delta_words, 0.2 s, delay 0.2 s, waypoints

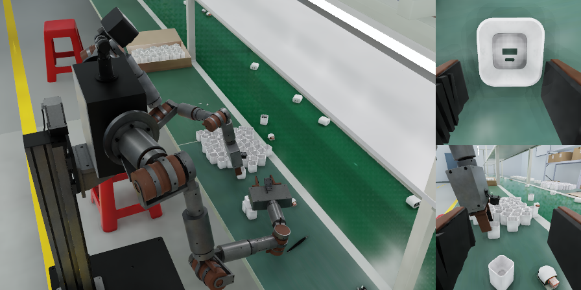R 176 1193 1507, -14 0 99, 99 0 14, 50. L 82 1297 1717, 20 98 4, 21 0 -98, 48. Camera 1342, 0 56 83, 100 0 0

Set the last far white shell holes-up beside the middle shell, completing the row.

R right 0 tipaway 0 L right 1 up 21 away 1 tipaway 0 close 1
